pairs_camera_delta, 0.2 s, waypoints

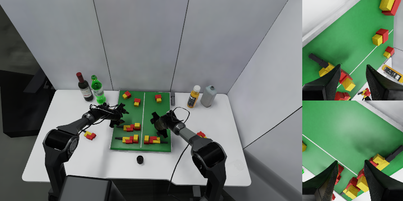R 29 149 1017, -22 28 94, 44 88 -16, 46. L -154 94 1057, 45 17 88, 47 -88 -8, 49. Camera 1027, 3 -57 -82

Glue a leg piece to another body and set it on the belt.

R: position x=+48 y=+6 z=-5 rotation rx=+14.6 ry=+0.3 rz=-24.2 grip=-1 | L: position x=+20 y=-26 z=+10 rotation rx=+21.1 ry=-3.6 rz=+17.1 grip=-1
